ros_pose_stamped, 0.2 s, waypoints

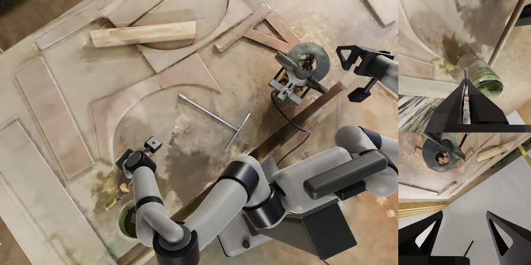R 278 -254 533, 78 4 -62, 29 86 42, 89. L 242 438 261, -7 5 -100, -88 -47 4, 6. Camera 69 322 1410, 18 -10 -98, -40 -92 2
right_pose: {position: {x: 0.2778, y: -0.2538, z: 0.5326}, orientation: {x: 0.230, y: 0.871, z: 0.132, w: 0.414}}
right_gripper: {position: 0.0891}
left_pose: {position: {x: 0.2416, y: 0.4375, z: 0.2611}, orientation: {x: -0.857, y: 0.513, z: 0.044, w: 0.002}}
left_gripper: {position: 0.0059}

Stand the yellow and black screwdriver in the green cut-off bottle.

right_gripper: {position: 0.0890}
left_pose: {position: {x: 0.2087, y: 0.4435, z: 0.3280}, orientation: {x: -0.876, y: 0.472, z: -0.083, w: -0.057}}
left_gripper: {position: 0.0000}
